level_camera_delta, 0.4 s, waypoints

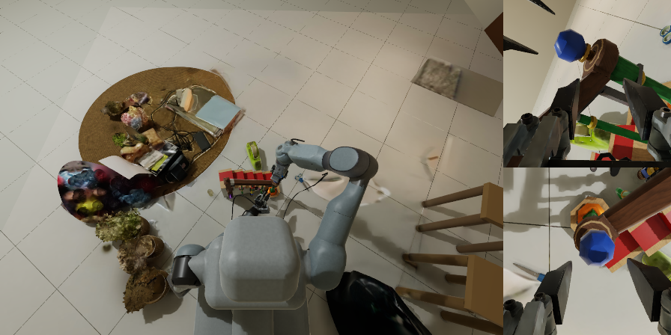R 174 1135 445, -1 100 1, -90 -1 44, 50. L 124 1202 370, 57 18 80, 32 85 -41, 38. Camera 1453, 2 91 41, 100 -2 0

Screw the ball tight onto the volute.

R500507497499407498501 L500500500500500500501
